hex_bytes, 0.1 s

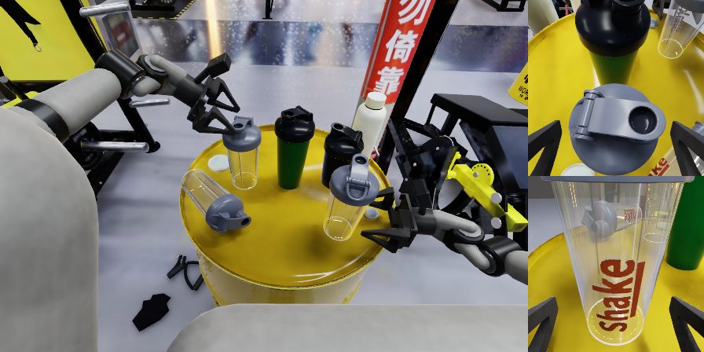R 230 481 348, -98 9 18, 18 0 98, 89. L -70 338 517, 79 62 -2, -3 1 -100, 89. Base. Camera 545, 0 71 70, 100 -1 0

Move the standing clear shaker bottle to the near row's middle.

7EF8007A37F97E680800B80C80782A800800800000800800800
